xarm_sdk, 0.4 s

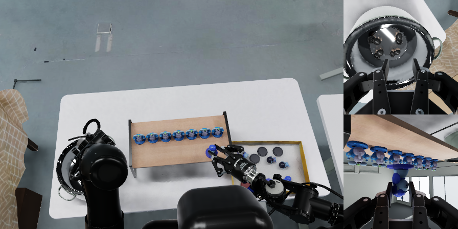R 367 -80 245, 65 64 -42, -70 72 2, 30. L 304 384 200, -1 29 -96, -76 63 19, 44. Camera 10 48 1278, 44 3 -90, 1 -100 -2
right.set_servo_cartesian([366.9, -80.1, 244.9, 177.6, 65.2, -138.0])
right.set_gripper_position(296)
left.set_servo_cartesian([304.2, 384.1, 200.1, 168.6, 12.2, -132.1])
left.set_gripper_position(431)

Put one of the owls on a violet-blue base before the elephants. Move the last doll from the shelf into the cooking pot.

right.set_servo_cartesian([369.1, -13.7, 247.1, 176.7, 65.7, -130.3])
right.set_gripper_position(117)
left.set_servo_cartesian([304.4, 384.2, 200.1, 168.6, 12.2, -132.1])
left.set_gripper_position(437)
